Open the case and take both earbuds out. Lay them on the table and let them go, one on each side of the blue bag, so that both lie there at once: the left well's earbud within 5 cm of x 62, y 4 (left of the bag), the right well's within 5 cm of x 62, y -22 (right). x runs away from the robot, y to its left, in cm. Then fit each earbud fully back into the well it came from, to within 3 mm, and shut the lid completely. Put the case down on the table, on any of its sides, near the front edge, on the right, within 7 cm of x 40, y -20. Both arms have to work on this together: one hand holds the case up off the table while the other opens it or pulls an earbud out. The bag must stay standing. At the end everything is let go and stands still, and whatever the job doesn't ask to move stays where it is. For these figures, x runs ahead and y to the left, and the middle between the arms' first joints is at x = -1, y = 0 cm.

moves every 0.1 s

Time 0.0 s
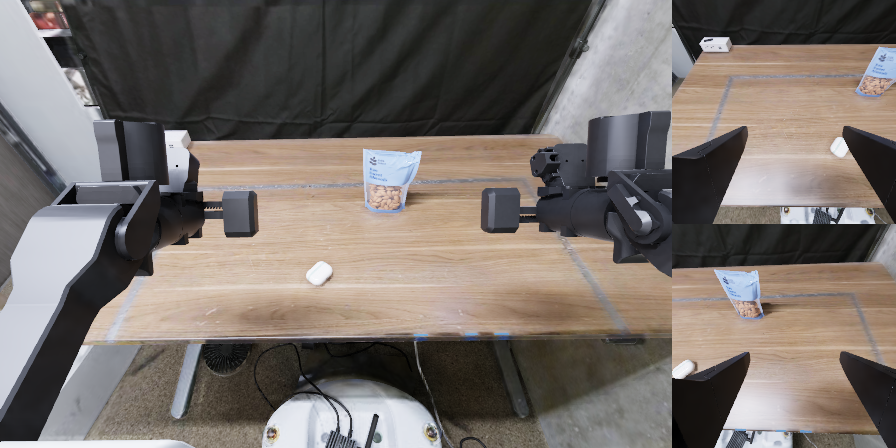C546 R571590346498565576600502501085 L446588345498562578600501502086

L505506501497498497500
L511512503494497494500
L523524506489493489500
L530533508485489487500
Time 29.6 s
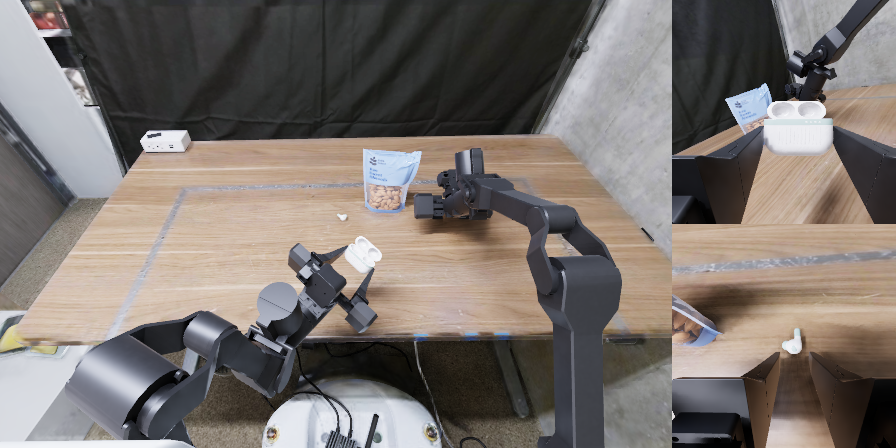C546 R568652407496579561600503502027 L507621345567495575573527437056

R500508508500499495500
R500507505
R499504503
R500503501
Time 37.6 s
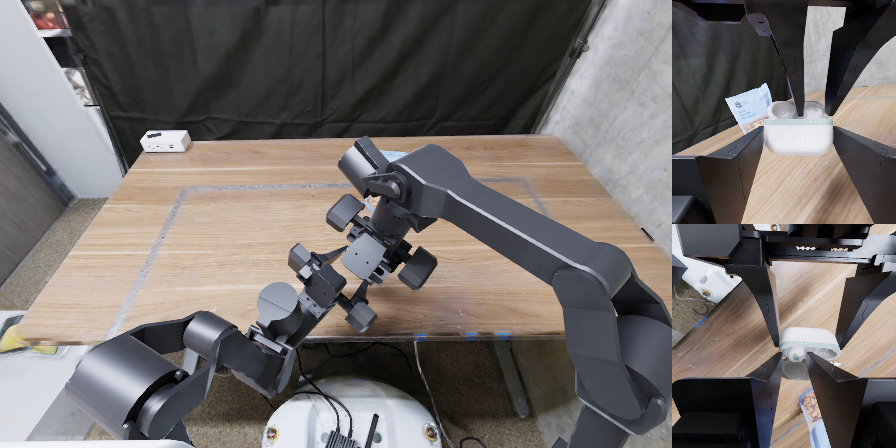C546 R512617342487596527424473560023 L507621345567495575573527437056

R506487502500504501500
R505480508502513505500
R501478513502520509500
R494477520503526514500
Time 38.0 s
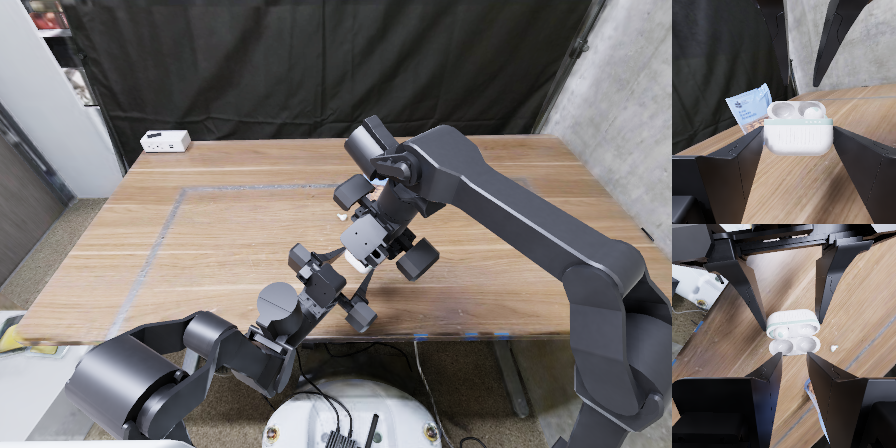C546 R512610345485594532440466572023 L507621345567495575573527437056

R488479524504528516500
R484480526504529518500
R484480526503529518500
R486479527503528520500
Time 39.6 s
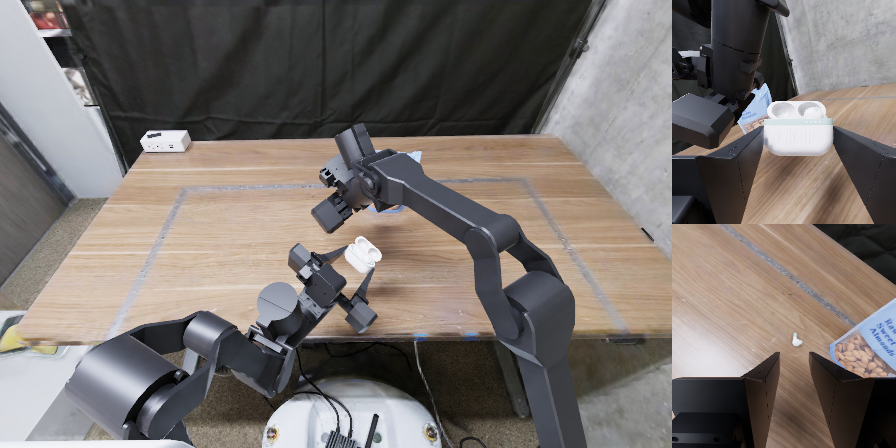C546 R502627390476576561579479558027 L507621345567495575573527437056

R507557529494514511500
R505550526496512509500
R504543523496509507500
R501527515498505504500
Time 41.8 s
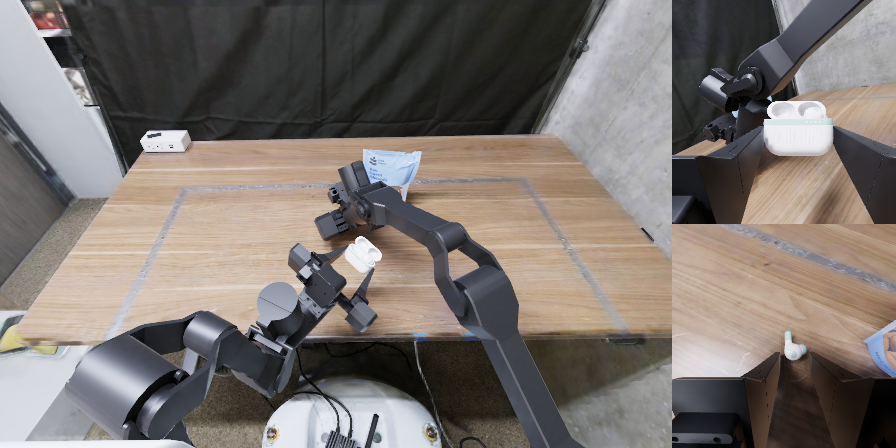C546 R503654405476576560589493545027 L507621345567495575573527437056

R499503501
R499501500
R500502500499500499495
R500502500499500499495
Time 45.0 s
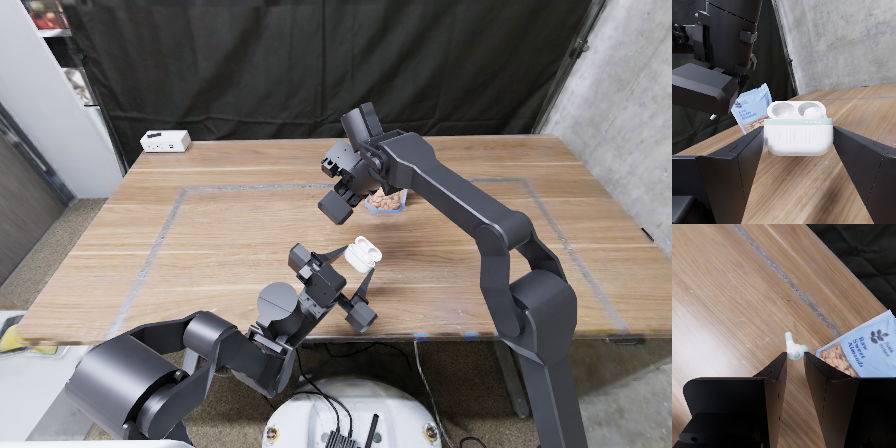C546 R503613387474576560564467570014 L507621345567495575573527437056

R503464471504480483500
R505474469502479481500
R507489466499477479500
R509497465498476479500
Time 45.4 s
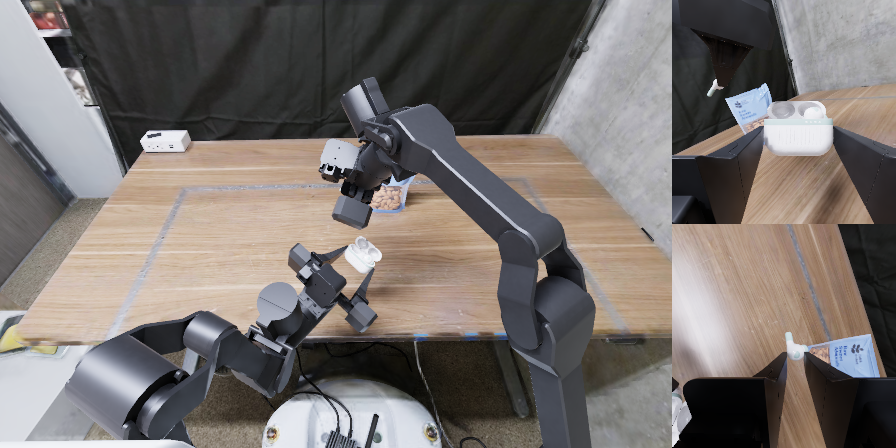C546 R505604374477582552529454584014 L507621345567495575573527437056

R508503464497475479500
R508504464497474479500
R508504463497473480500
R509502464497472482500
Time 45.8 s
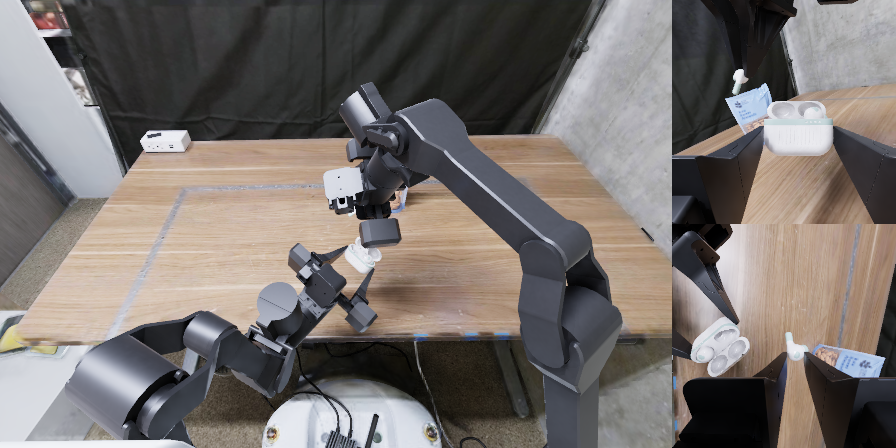C546 R509604359482590540483457589014 L507621345567495575573527437056

R507504467496473483500
R507506469496474484500
R503507477497479488500
R501509484498483491500
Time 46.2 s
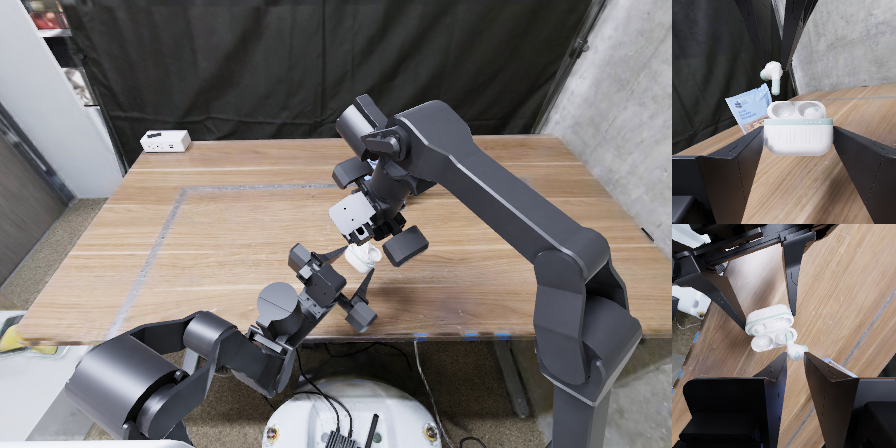C546 R511606348488594530448468579014 L507621345567495575573527437056

R498508492499490495500
R498507497499494497500
R498503500
hold
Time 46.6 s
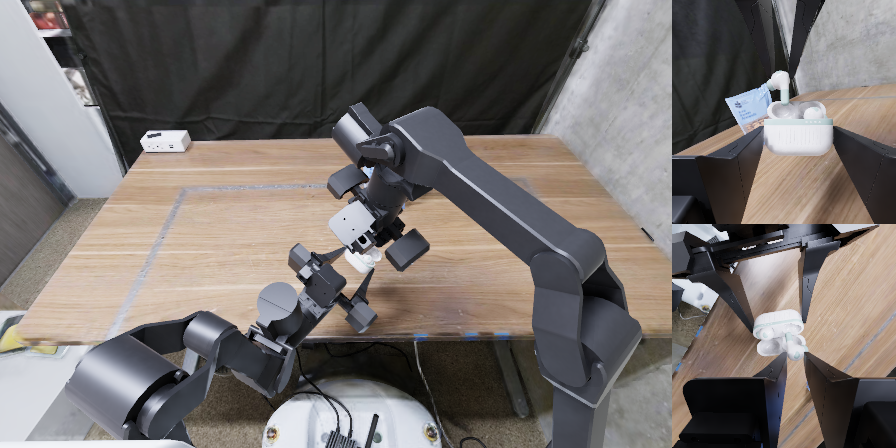C546 R510608347489595528441470575014 L507621345567495574573527437056

hold
hold
R500501500501499501500
R500501500501497502500
R500503500502495503500
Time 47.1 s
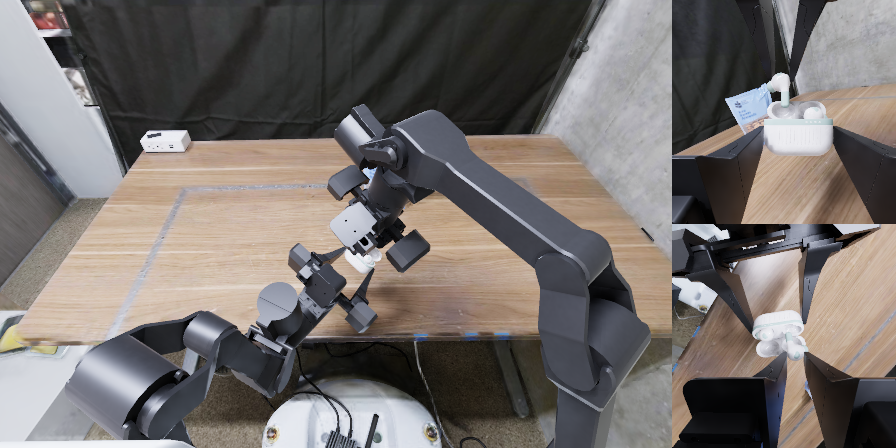C546 R510609347486595529440469573014 L507621345567495574573527437056

R500505500503494503500
R498507500504494503500
R498507499503495503500
R497508499501498502500
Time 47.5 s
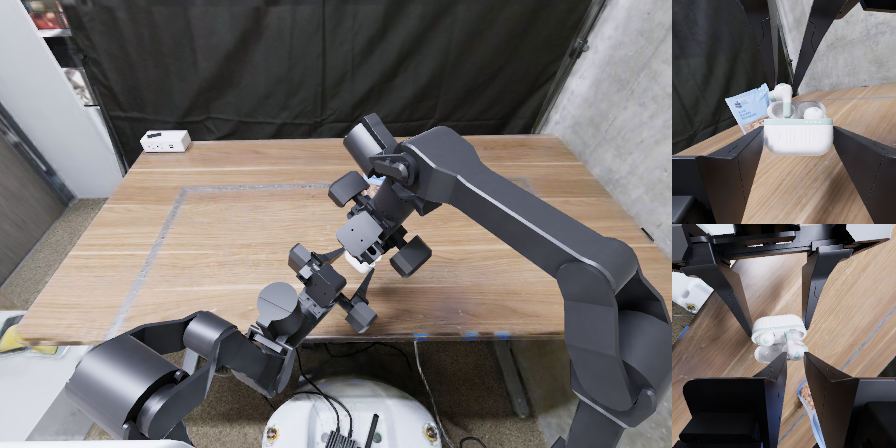C546 R510611347480593532436463568014 L507621345567495574573527437056

R496508499
R496508499
R496509499
R496508500
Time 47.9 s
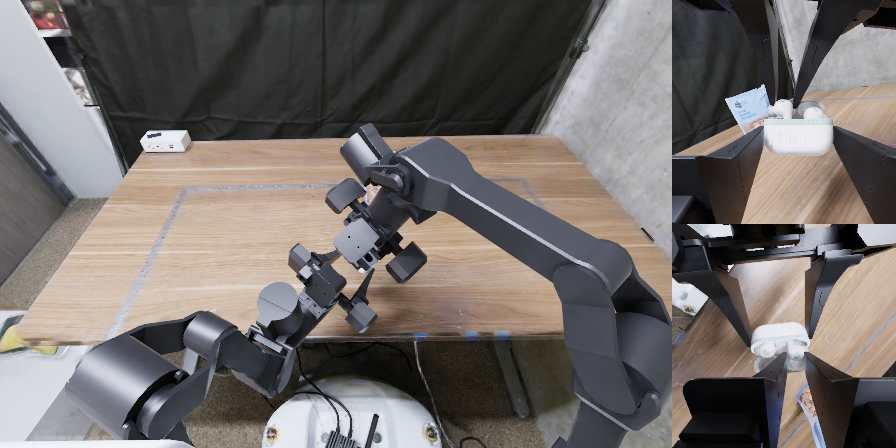C546 R508615346479593531436463568014 L507621345567495574573527437056

R496506500
R498505500
R499504500
R499503500
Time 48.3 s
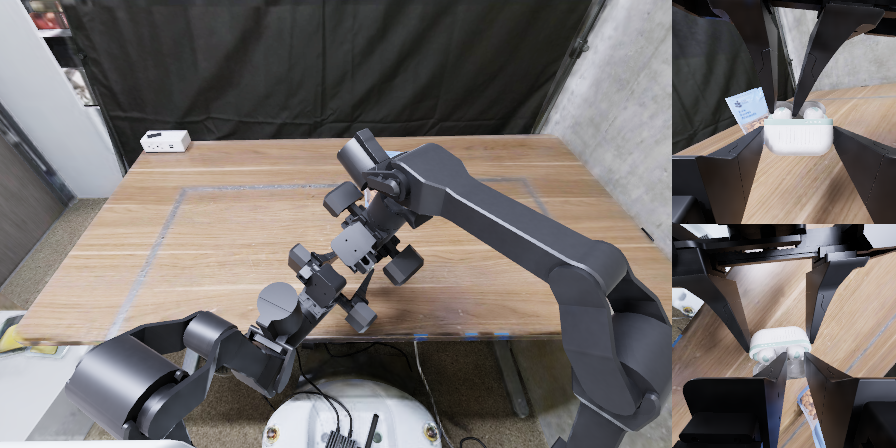C546 R507616346479593532436463567014 L507621345567496575573526437056

R500502500
hold
hold
R500501499500499499514
R500501500500499499507
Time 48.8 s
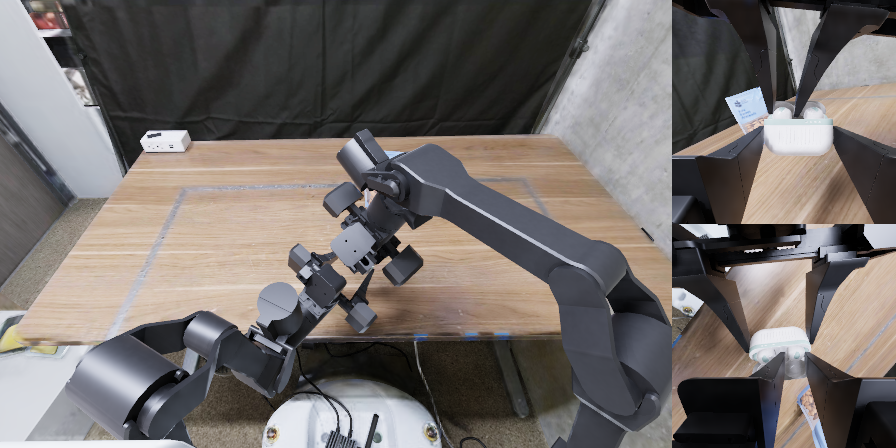C546 R507616346479593532436463567022 L507621345567496574573526436056

R500500500500500500505
hold
R501499500500500500505
R502499500
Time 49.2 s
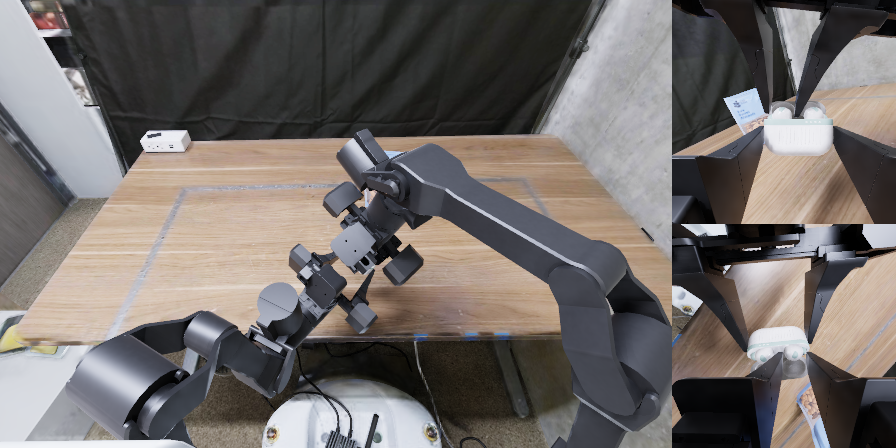C546 R507616346480593532436463567022 L507621345567496574572527436056

R506493501499499497500
R510488503498498494500
R513487505497498491500
R512491504496497489500
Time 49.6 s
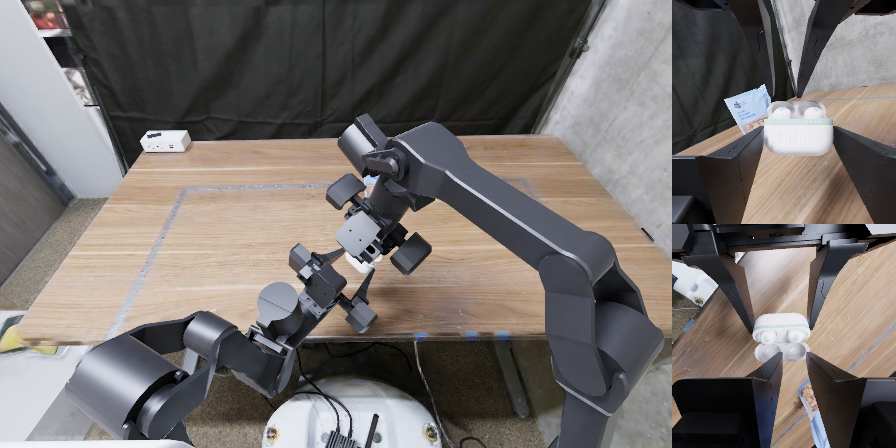C546 R511612347487595528431471567022 L507621345567495574572527436056

R508496502497498493500
R502499501
hold
hold
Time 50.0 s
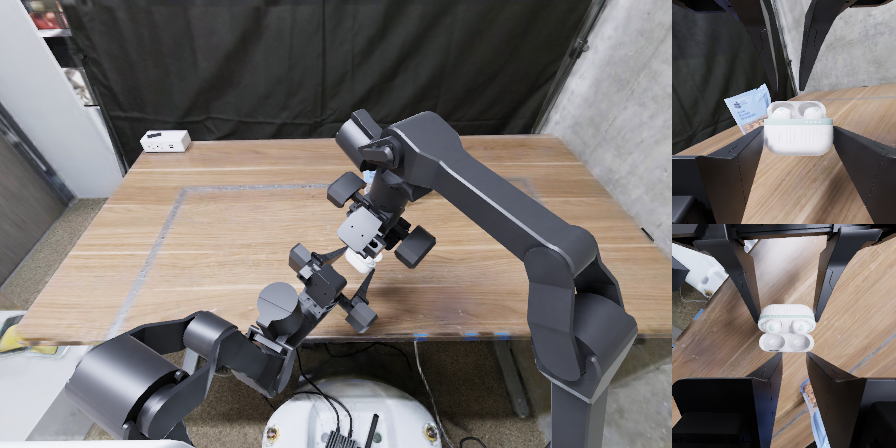C546 R512612348491596526429476566022 L507621345567495574572527436056

hold
hold
R503501502501500500490
R508502504501501500490
R511507507500501500489
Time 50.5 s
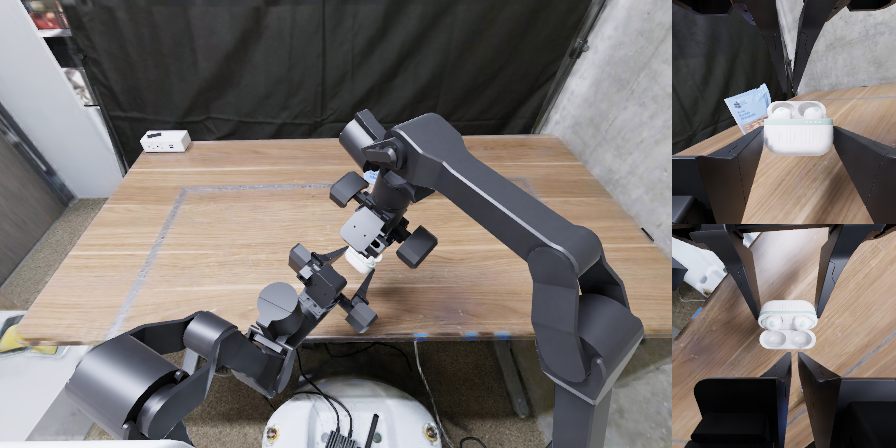C546 R514612349491596527430475567007 L507621345567496574572527436056

R512510509
R505511506500500500492
R499511502
R493504495
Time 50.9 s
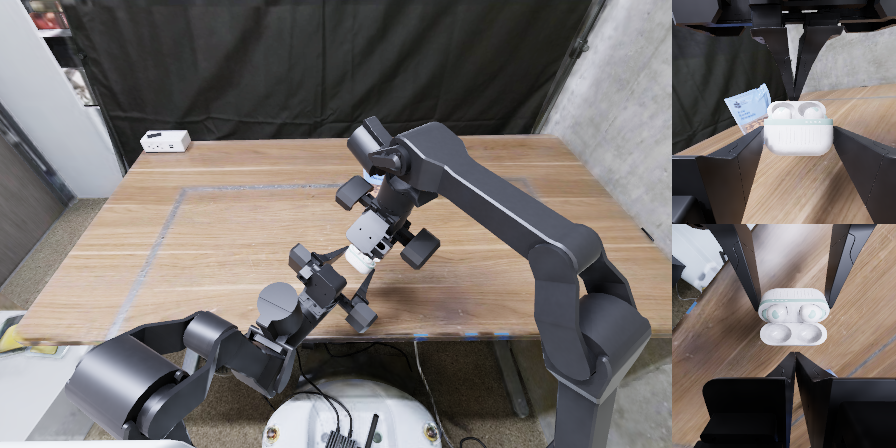C546 R515616350491596526430475567000 L507621345567496574572527436056

R492499490
R493496489
R492496488
R492499489
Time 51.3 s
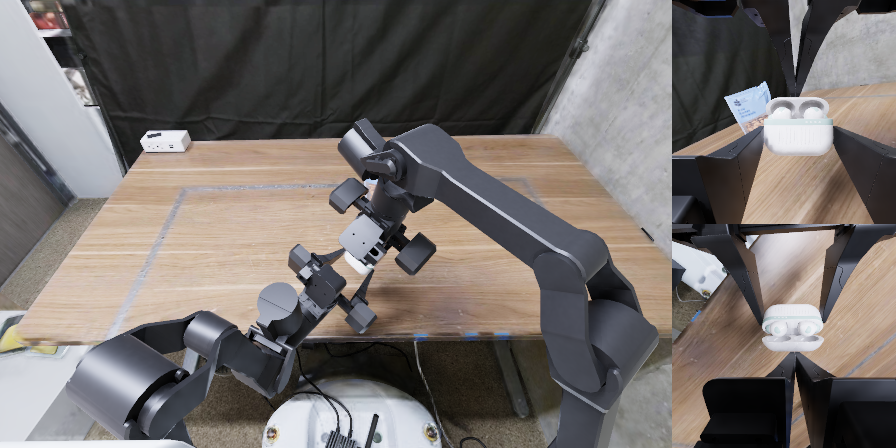C546 R512614347491596528430474566000 L507621345567496575573526436056

R491500490
R494503492
R496502495
R501497498
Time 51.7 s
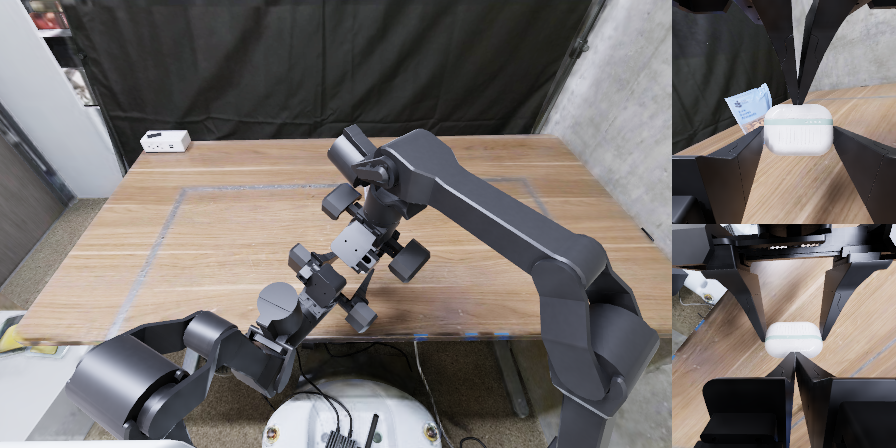C546 R510614344491596527430475566000 L507621345567496574573527437056

R504492500
R506488500
R506488501
R503493501
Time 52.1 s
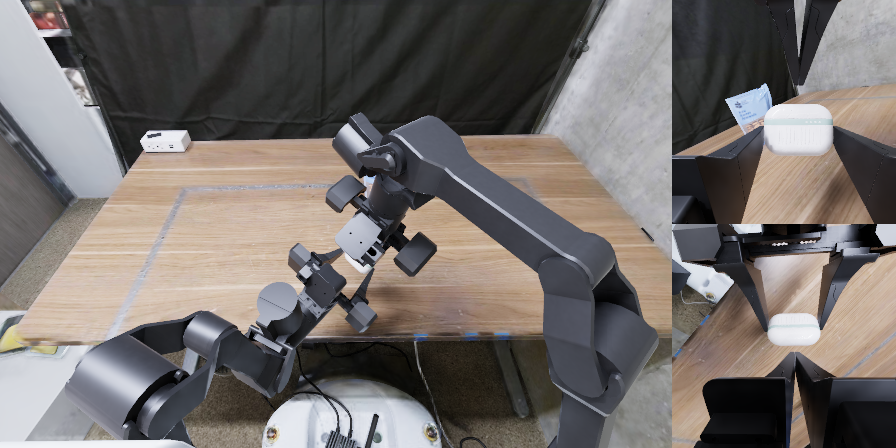C546 R512610344491596527430475567000 L507621345567495574573527437056

hold
hold
hold
hold
R505498500
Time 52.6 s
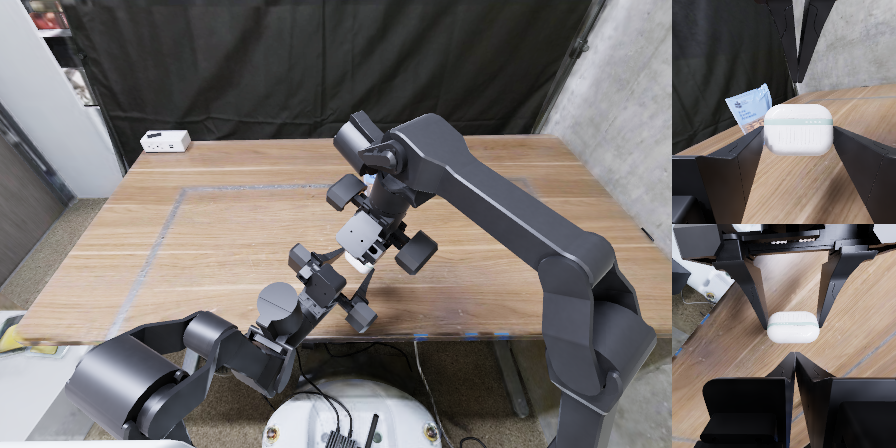C546 R512610344491596527430475567000 L507621345567495574573527437056

R508495499
R519491499500502501514
R526488499500505502506
R536487499501513505509 L502501501498500501490
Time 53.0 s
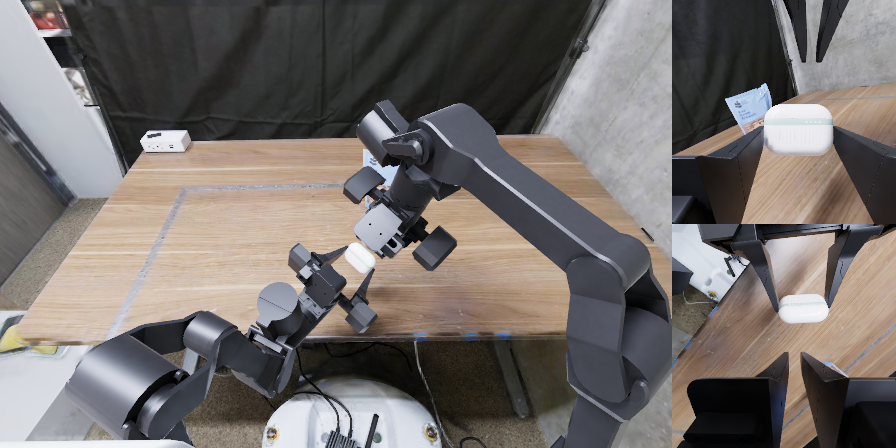C546 R520606344490596528434473570006 L507621345567496574573526436056

R540488498502519506500 L505502501497500501490
R545491498502525508517 L513507503491501503490
R546493498503528509507 L521511504485503505490
R547494497503529510516 L532515506478503508490
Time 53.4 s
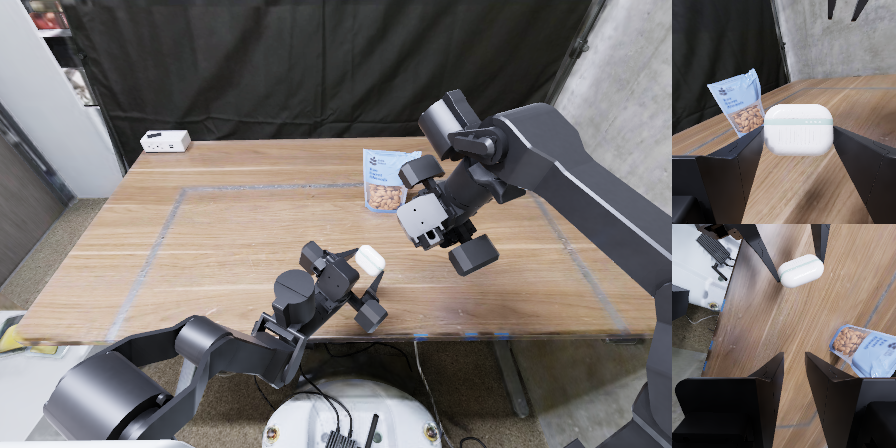C546 R538602343491593535465464587021 L514624346568512572569520431056

R547494498504530511510 L538519507474503510490
R547494497504530511516 L542520508473502513490
R547493497505531511508 L542522508472501515490
R547493497505531511516 L544522507473501517490
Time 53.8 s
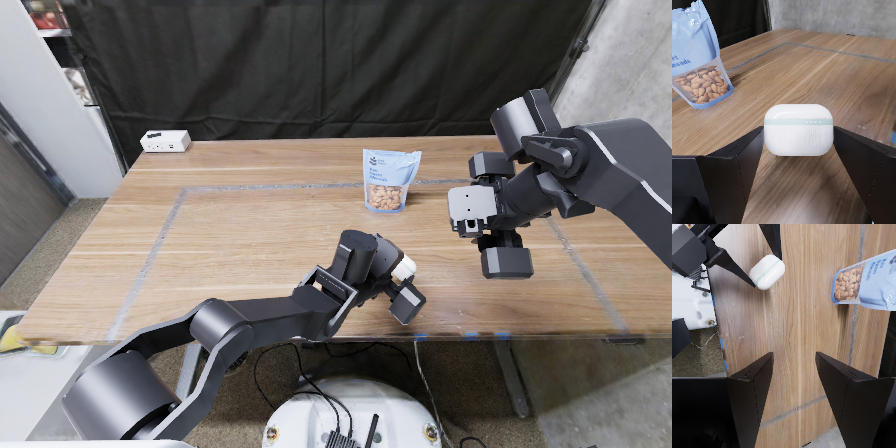C546 R556599342495589544509456589041 L530633348564550559565506424056

R546493498505531511509 L543522508474500518490
R547494498506531511517 L542522508476499520490
R547493497506531511509 L541522508477498521490
R547493497507531511516 L537522507481498519490
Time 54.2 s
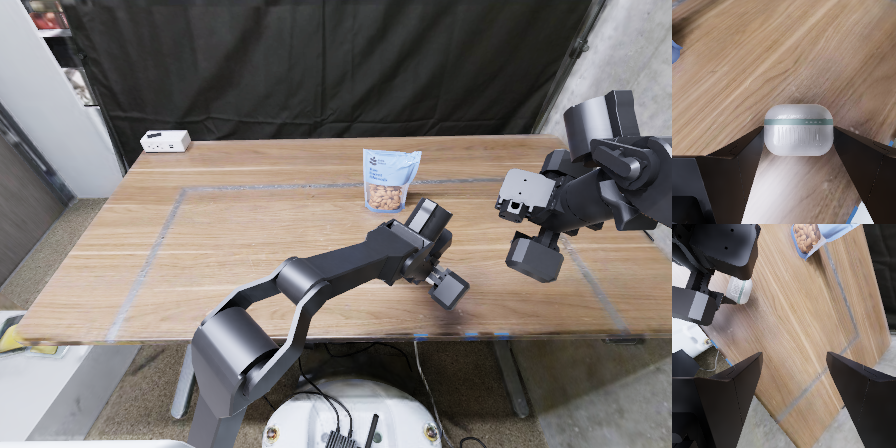C546 R575597341503585553552453572061 L547643351544582538565500424056

R547493497507531511508 L532523505484499517490
R543494497507528510514 L522523504489499513490
R538494497507524509507 L515520503493499508490
R526496498505517506508 L507517501497499504490
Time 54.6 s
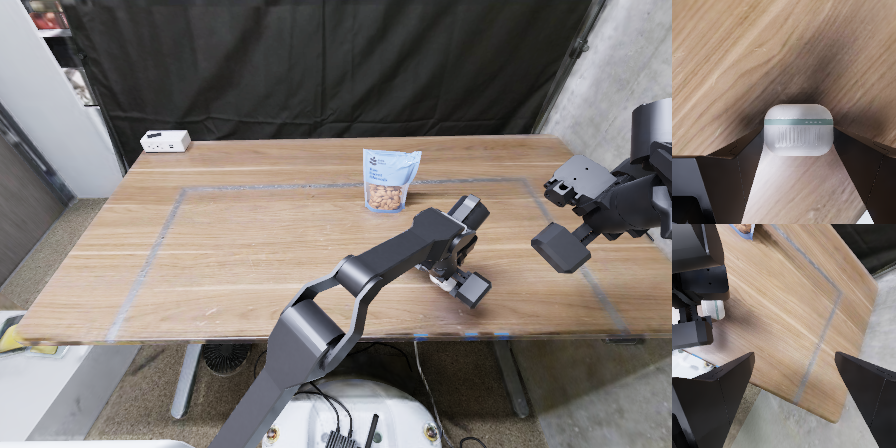C546 R591594340514581557579456543076 L555652352529592525566500425056

R518497499504512504500 L502513502
R508499499502505502500 L500509500
R503500499 L500506499
hold
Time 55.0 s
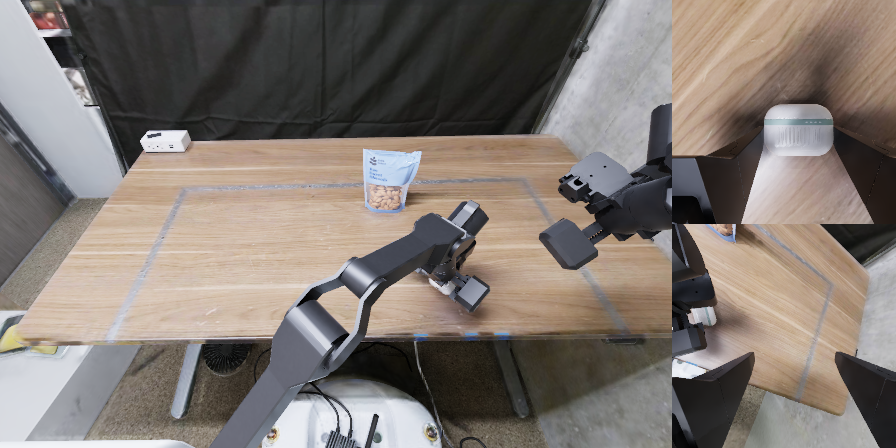C546 R595594340516580559583457536076 L555655352528592525566500425056

hold
hold
hold
L500501500500500500517
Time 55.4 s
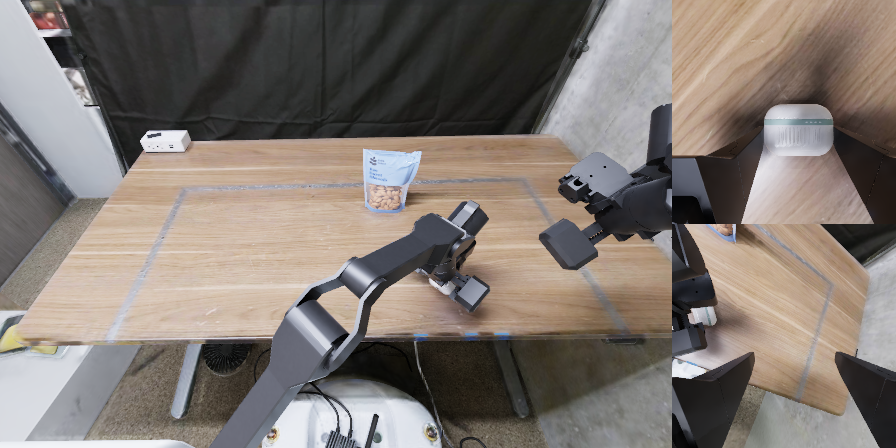C546 R595594340516580559583457536076 L555655352529592525566500425056

L500501500500500500517
L500500500500500500520
hold
hold
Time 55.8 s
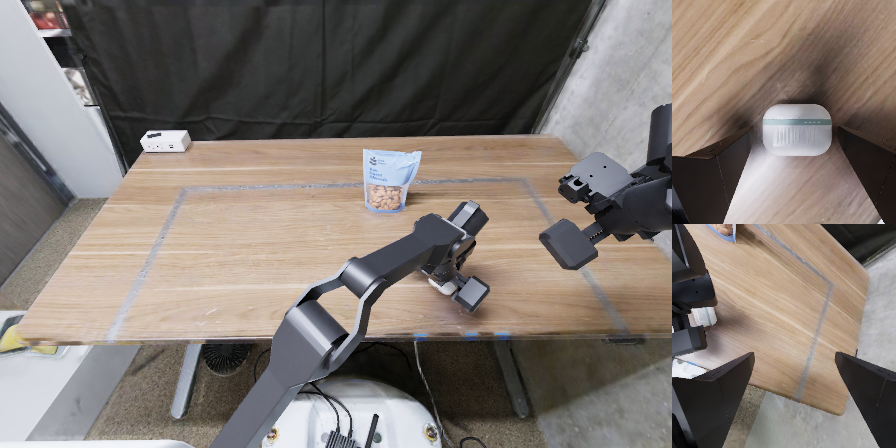C546 R595594340516580559583457536076 L555655352529592525566500425076

L500499500
L497491498
L495483496
L491469493
L489462490
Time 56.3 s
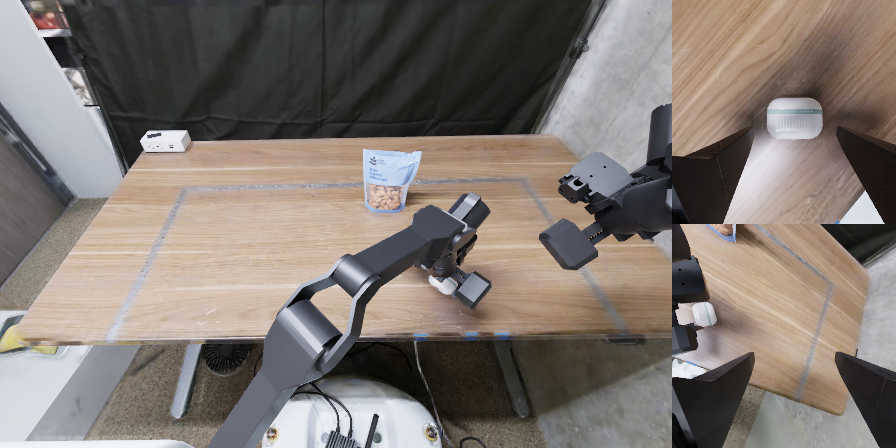C546 R595594340516580559583457536076 L553647350528593525566500425076

L491465491
L493473493
L497486496
L498495499
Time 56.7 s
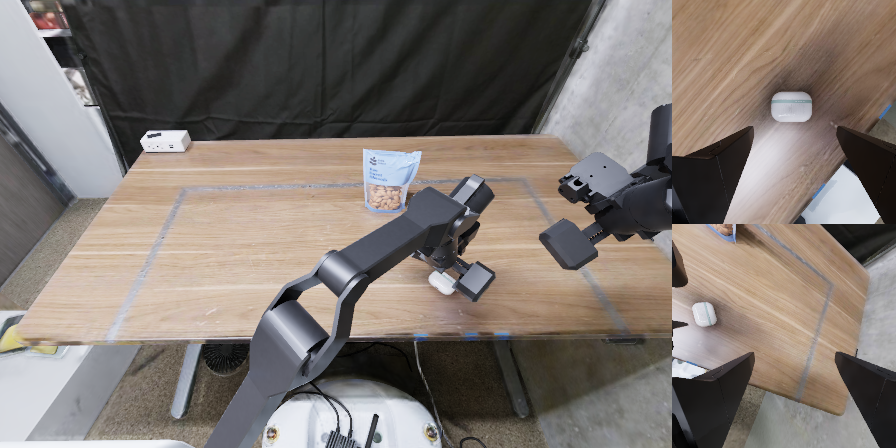C546 R595594340516580559583457536076 L550638348529592525567500425076

hold
hold
hold
hold
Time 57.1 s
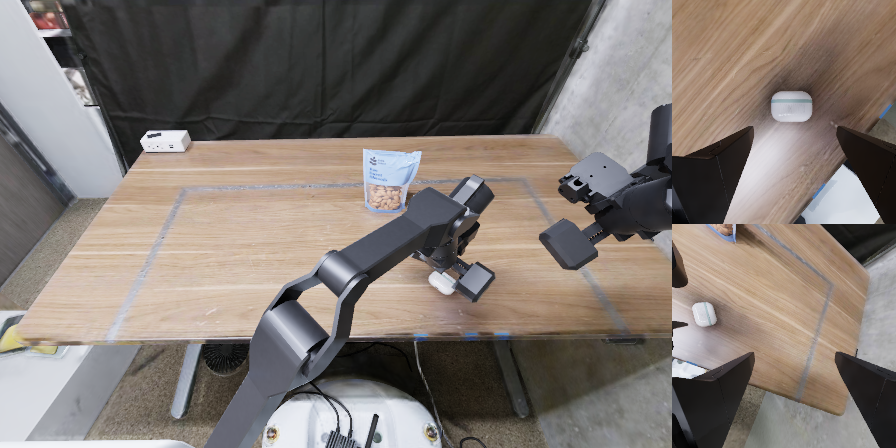C546 R595594340516580559583457536076 L550638348528592525567500425076

hold
hold
hold
hold
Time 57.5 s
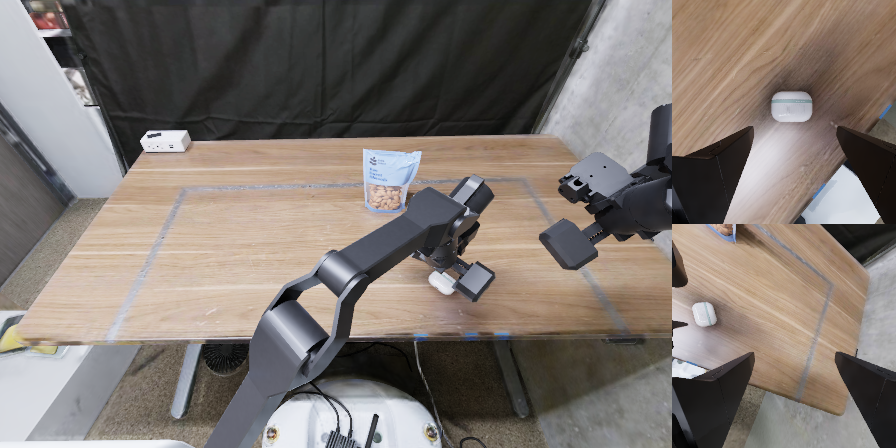C546 R595594340516580559583457536076 L550638348529592525567500425076

hold
hold
hold
hold
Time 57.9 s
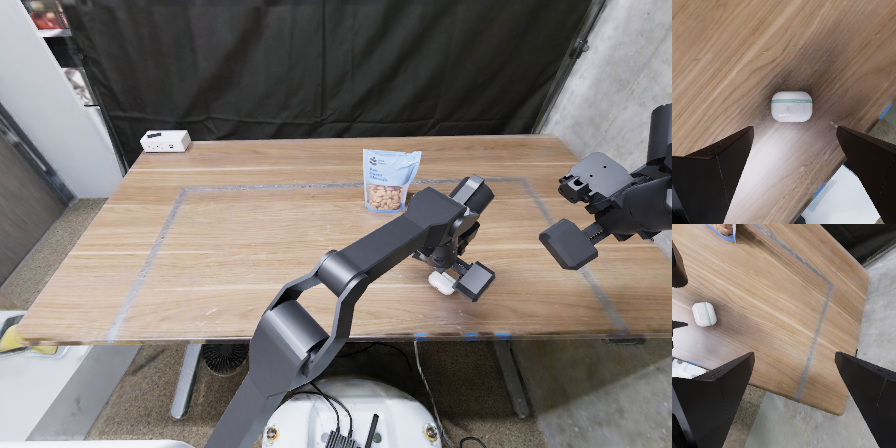C546 R595594340516579559583457536076 L550638348529592525567500425076

hold
hold
hold
hold
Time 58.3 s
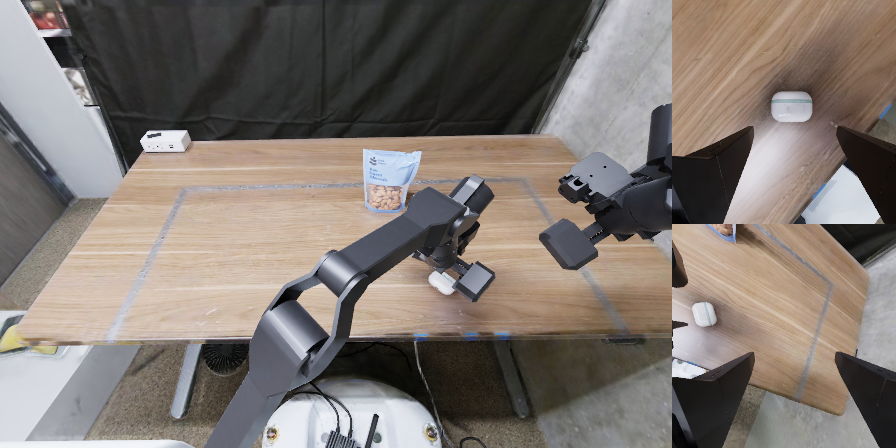C546 R595594340516579559583457536076 L550638348529592525567500425076

done
